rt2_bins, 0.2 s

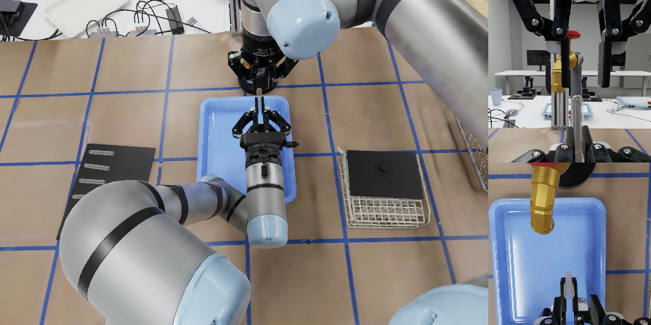R 604 -47 260, 0 0 -100, 1 -100 0, 30. L 598 -42 197, 100 1 -2, 1 -100 2, 10. Camera 176 -17 806, 41 2 -91, -2 -100 -3

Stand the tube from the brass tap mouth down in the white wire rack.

0 128 128 126 128 128 128 168 128 128 128 128 128 128 255
